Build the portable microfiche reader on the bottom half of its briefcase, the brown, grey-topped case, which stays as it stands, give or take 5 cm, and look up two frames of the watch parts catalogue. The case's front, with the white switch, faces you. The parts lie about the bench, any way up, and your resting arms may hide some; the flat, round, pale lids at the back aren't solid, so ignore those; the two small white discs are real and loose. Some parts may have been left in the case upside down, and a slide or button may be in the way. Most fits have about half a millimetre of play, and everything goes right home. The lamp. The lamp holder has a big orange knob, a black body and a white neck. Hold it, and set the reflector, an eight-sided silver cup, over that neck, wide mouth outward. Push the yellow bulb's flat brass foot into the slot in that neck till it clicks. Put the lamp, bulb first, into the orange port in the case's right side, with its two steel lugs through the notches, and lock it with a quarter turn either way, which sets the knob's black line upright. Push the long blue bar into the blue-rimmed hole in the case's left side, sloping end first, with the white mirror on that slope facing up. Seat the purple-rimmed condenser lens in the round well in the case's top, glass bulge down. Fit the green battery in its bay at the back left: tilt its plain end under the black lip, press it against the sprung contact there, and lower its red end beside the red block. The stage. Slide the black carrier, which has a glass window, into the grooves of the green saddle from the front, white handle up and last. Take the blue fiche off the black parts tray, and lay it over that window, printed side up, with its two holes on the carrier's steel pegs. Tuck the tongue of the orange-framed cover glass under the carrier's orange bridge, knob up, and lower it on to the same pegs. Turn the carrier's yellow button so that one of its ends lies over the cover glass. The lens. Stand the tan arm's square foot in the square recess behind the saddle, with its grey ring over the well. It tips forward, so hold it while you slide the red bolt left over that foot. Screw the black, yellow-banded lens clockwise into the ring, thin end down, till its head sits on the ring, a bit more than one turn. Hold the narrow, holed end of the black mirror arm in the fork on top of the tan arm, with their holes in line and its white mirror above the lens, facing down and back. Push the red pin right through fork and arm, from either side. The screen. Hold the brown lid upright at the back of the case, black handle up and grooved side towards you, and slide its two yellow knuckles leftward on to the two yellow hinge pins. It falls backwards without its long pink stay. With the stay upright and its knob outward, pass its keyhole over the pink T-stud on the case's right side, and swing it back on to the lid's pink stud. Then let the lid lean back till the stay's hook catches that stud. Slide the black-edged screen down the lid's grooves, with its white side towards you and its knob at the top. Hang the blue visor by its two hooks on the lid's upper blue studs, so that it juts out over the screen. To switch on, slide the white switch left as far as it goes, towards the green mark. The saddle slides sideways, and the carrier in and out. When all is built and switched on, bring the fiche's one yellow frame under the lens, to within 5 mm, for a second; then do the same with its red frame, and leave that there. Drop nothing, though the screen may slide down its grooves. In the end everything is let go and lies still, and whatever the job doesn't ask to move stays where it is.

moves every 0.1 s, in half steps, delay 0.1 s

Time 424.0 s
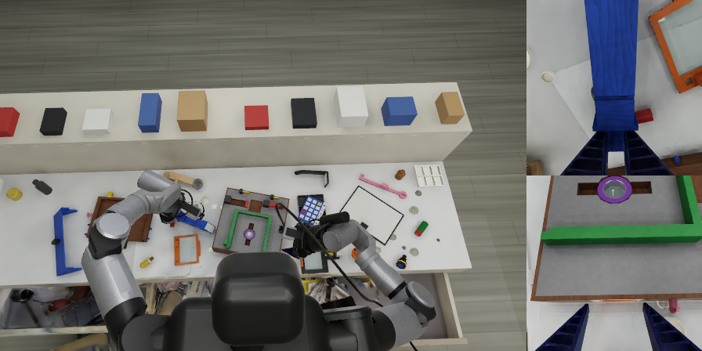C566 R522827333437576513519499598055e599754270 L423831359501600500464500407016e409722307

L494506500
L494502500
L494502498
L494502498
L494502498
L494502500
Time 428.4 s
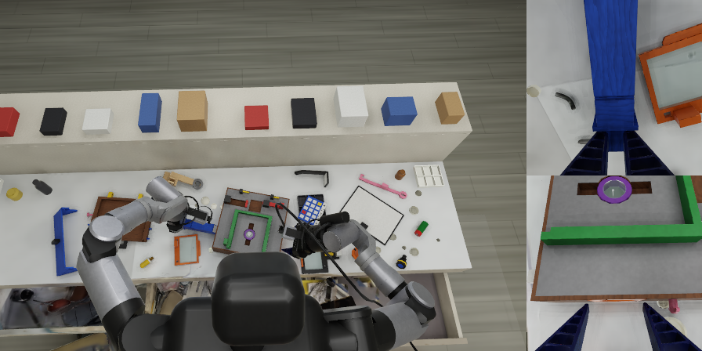C566 R522827333437576513519499598055e599754270 L428832352499600500480500402016e406721305

L512502497
L510502499
L506500498
hold
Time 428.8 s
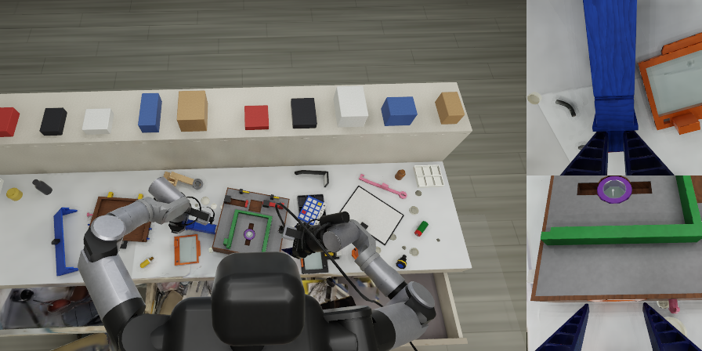C566 R522827333437576513519499598055e599754270 L430832351500600500480500402016e406722306

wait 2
L506500498500500500508
L510502497
L508502498
L508500498
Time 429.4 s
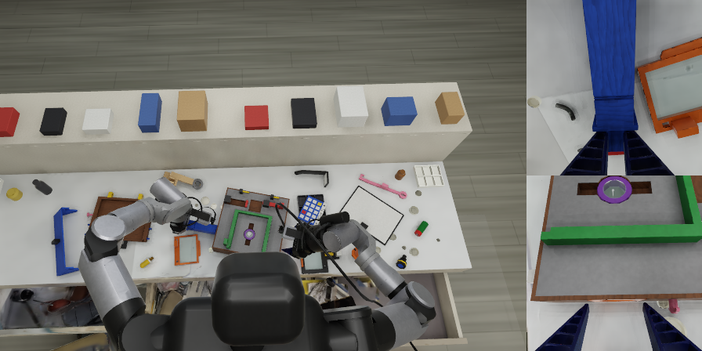C566 R522827333437576513519499598055e599754270 L431833351500600500481500402016e407722306

L508500498
L510500499
L508500500
L508500498
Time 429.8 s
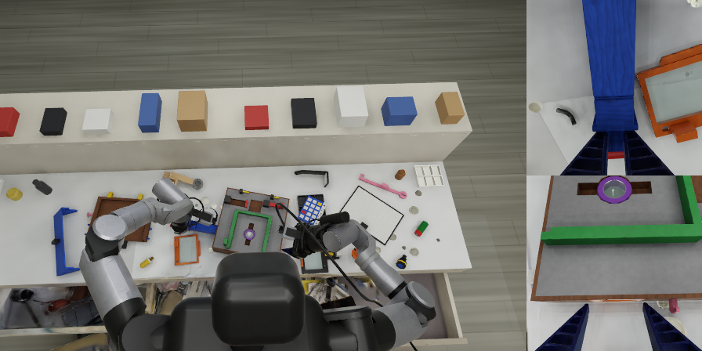C566 R522827333437576513519499598055e599754270 L433833351500600500480500402016e407722306

L508500498
L510500499
L508498498
L506498498
